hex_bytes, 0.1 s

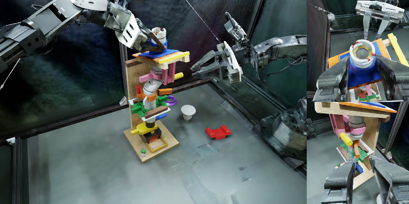R 125 345 512, -95 31 -1, -1 0 100, 22. L 14 255 507, 80 50 32, 37 0 -93, 43. Camera 633, 1 67 74, 100 -1 0

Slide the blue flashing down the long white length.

800800800800800800ABA8077FD7F780B80A7FF28D
